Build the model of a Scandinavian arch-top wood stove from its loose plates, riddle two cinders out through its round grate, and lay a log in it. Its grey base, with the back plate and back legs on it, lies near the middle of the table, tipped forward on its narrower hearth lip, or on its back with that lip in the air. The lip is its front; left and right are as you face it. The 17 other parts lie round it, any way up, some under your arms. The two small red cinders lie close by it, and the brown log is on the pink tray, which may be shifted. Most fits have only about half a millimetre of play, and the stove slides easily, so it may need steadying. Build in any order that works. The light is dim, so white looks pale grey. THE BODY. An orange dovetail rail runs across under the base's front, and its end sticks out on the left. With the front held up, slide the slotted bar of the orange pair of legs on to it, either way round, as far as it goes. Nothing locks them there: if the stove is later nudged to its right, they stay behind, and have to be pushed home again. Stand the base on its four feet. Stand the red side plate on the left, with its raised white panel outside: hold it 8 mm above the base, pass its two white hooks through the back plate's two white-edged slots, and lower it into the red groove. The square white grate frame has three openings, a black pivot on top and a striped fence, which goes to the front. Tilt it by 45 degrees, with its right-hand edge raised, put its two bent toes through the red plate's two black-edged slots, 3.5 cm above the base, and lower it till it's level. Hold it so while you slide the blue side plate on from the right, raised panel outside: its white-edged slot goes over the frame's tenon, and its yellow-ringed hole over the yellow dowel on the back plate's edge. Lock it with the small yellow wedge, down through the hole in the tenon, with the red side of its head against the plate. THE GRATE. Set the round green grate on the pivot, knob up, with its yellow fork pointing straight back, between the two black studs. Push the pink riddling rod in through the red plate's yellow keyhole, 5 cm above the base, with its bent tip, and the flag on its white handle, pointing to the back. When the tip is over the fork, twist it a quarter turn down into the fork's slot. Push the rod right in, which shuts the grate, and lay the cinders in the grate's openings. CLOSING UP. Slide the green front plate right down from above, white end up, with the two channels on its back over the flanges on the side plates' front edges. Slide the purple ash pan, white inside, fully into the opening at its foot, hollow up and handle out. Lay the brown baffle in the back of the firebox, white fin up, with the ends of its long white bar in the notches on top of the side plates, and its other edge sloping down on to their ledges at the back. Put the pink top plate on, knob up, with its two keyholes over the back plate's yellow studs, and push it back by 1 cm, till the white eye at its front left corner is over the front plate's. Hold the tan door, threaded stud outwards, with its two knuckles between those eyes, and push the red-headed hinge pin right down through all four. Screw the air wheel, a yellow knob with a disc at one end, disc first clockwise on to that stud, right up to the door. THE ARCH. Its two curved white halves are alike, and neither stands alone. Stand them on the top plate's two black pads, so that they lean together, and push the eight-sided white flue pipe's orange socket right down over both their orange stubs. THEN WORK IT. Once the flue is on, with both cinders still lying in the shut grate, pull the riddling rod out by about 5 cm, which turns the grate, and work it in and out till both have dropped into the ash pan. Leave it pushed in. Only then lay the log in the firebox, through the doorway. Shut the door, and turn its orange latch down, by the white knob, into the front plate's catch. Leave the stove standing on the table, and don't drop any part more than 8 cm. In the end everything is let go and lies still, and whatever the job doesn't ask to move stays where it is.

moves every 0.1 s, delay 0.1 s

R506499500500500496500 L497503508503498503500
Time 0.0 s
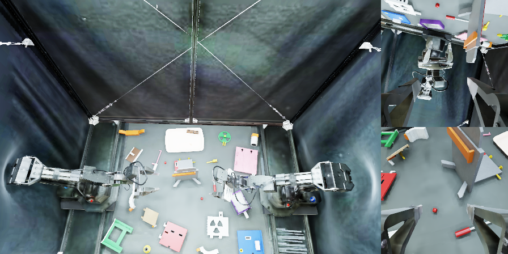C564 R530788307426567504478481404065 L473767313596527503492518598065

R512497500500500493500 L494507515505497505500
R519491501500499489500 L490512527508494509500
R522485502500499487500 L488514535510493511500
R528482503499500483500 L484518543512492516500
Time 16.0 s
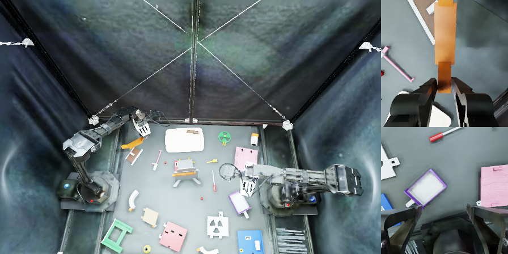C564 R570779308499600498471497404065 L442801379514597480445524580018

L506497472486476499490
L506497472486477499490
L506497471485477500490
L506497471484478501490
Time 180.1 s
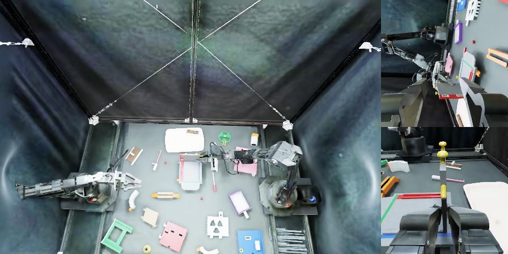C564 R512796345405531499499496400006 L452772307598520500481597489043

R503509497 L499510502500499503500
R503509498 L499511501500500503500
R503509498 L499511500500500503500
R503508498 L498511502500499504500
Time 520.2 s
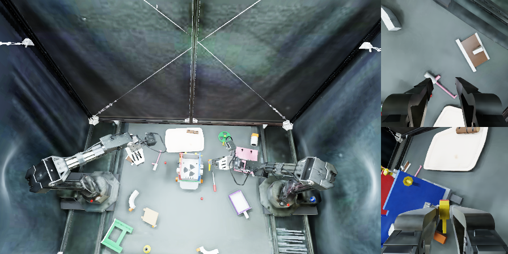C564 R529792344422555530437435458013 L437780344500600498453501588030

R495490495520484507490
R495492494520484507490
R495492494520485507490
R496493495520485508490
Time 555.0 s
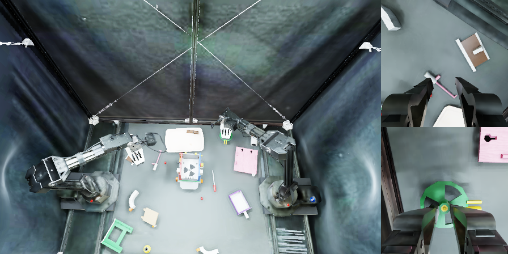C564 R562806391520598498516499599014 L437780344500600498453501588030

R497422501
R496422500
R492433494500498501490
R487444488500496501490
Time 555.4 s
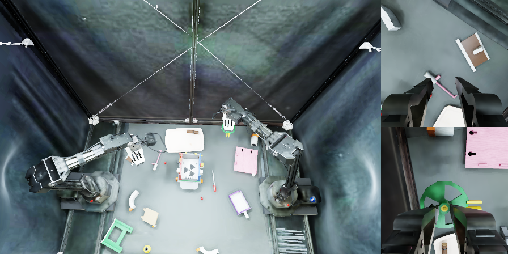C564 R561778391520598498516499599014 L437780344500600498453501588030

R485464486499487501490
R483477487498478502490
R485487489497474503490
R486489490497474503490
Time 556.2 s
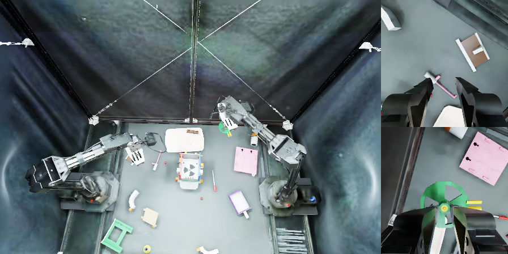C564 R552766383515599501463505593014 L437780344500600498453501588030

R481498484498473503490
R482499483498473502490
R482500482498474502490
R482500482499474502490
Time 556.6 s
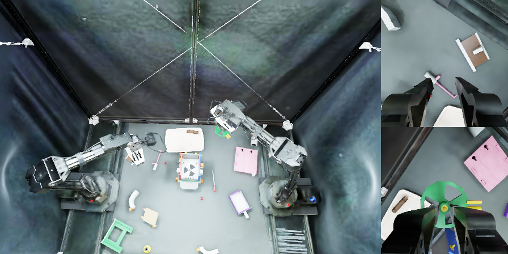C564 R546766378512599503438505578014 L437780344500600498453501588030

R482501482499473503490
R482500482499473503490
R482501482499473502490
R481501481499473502490
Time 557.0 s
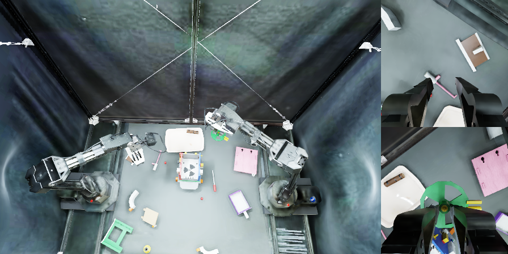C564 R539766371507600504414504551014 L437780344500600498453501588030

R481501481499473502490
R482501482499474502490
R487500487499483502490
R492500493500492501490
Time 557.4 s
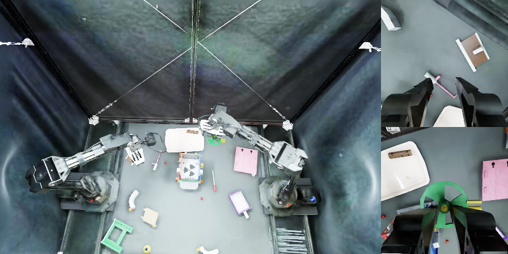C564 R533766365504600505403503524014 L437780344500600498453501588030

R496500498
R496500498
R497500498
R497500498
R497500498
R497500498
R497501498
R497500499
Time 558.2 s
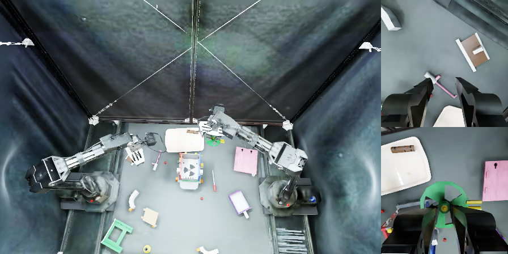C564 R533766365503600505402502522014 L437780344500600498453501588030

R498500500
hold
hold
R498500500
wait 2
R493500494500490501490
R488500488500481502490
R483500483500476502490
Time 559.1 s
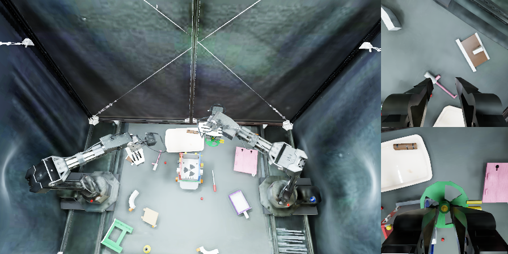C564 R531766363502600505401501511014 L437780344500600498453501588030

R483500481499475502490
R484500482500474502490
R484499484500475503490
R483499483500475503490
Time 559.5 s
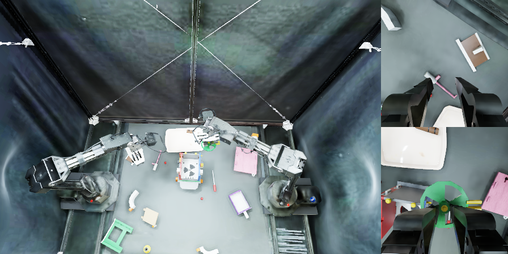C564 R525766356498600505403499478014 L437780344500600498453501588030

R483500483500475503490
R483499483501475503490
R483500482501475503490
R482499482501474503490
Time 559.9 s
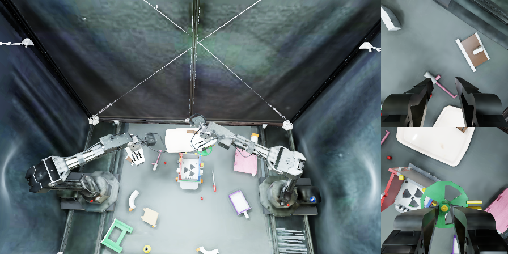C564 R520766349493600505415497448014 L437780344500600498453501588030

R482500483501475503490
R482500483501475503490
R481500484501475503490
R481501484501475503490
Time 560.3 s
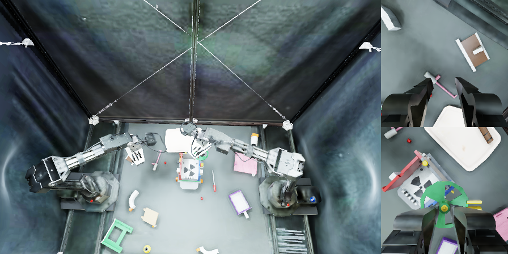C564 R515765342489599503437496423014 L437780344500600498453501588030

R481503484501475503490
R482506485502475503490
R483506487502475503490
R485507488502474503490
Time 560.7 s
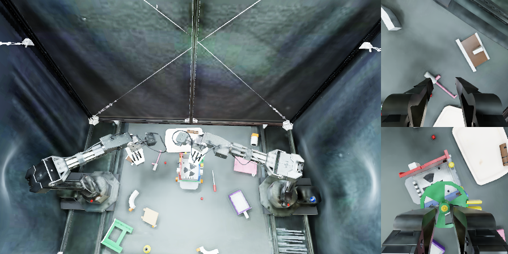C564 R511765337485599502461496408014 L437780344500600498453501588030

R486509488501475502490
R487512487501480502490
R487515487501485501490
R487522486500492500490
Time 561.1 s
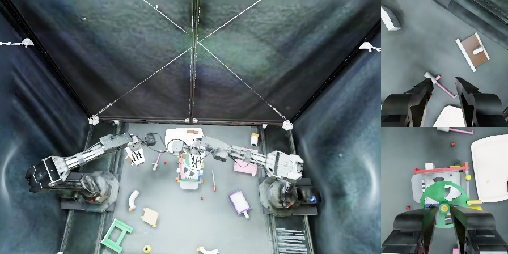C564 R507766332480598501491499400014 L437780344500600498453501588030

R487529486499497499490
R492529491
R496526496
R498518499
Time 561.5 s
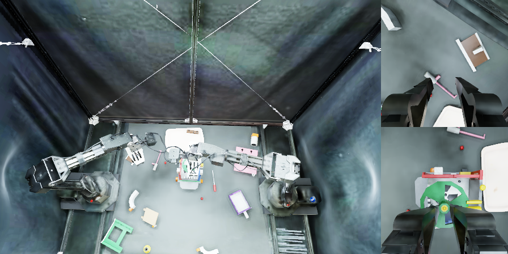C564 R505772329480598500495499400014 L437780344500600498453501588030

R498513499
R499509499
R499508500
R499508499
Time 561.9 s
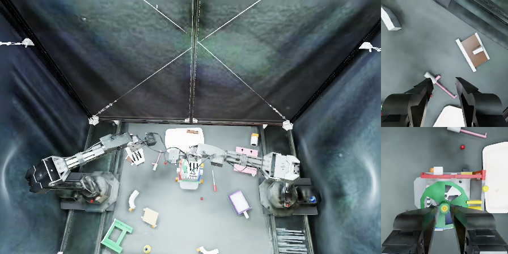C564 R504774329480598500495499400014 L437780344500600498453501588030

R499508499
R499508499
R499507499
R499507499
R499506499
R499506499
R499505499
R499505499
R499504499
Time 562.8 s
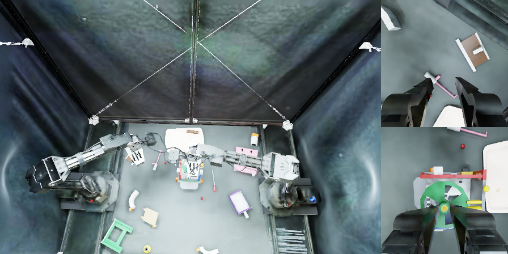C564 R504775329480598500495499400014 L437780344500600498453501588030

R499503499
hold
hold
hold
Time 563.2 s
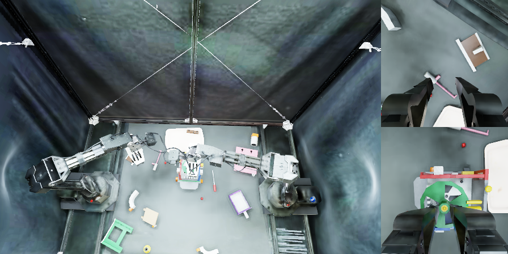C564 R504776328481598499494498400014 L437780344500600498453501588030

hold
R501506504
R502513507
R504519507
R504521508
R504521508
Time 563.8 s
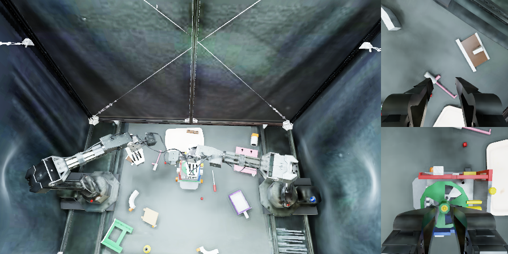C564 R504781329480598499495498400014 L437780344500600498453501588030

R504521507
R503520505
R503518505
R504515505
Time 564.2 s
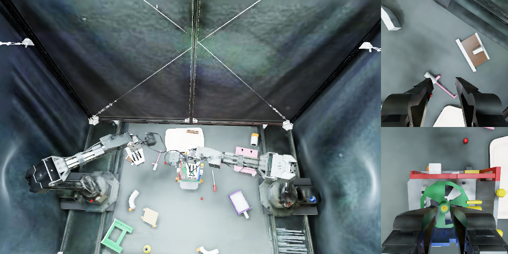C564 R504786329480598499494498400014 L437780344500600498453501588030

R504513505
R503511505
R503511506
R503511506
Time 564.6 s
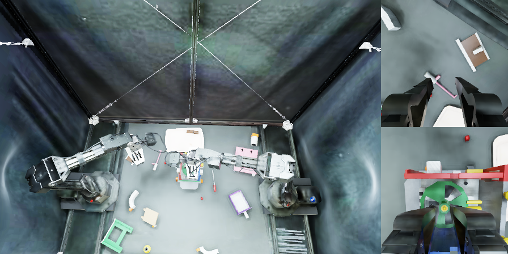C564 R504790329480598499494498400014 L437780344500600498453501588030

R504509505
R504505505
R503503505
R503503503
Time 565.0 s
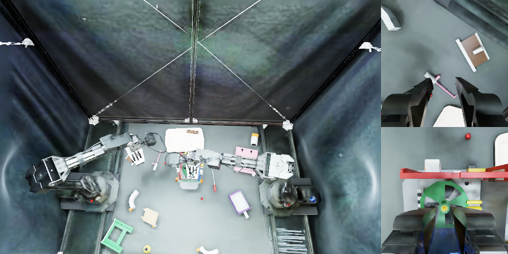C564 R504792329480598499494498400014 L437780344500600498453501588030

R503503502
R503502502
R503501502
R503501502
R503501503
R503501503
R503501503
R503501503
R503501503
R502501502
R502500503
R501500502
R501500502
R501500502
R501500502
R501500503
R501501503
R501500502
hold
hold
R501500502
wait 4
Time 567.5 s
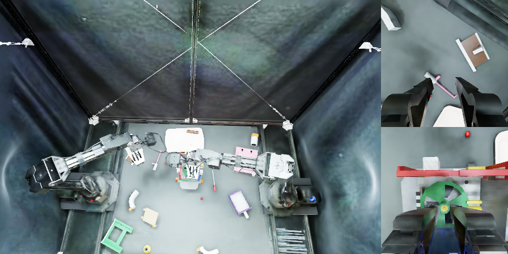C564 R505793330481598499494498400014 L437780344500600498453501588030

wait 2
R500503501
R500505503500499499490
R501508502
R500510501
R500509500
R500510500
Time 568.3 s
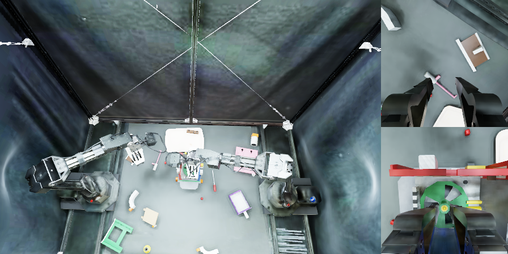C564 R505794330481598499495498400014 L437780344500600498453501588030

R501512499
R501514499
R502513499
R503513499
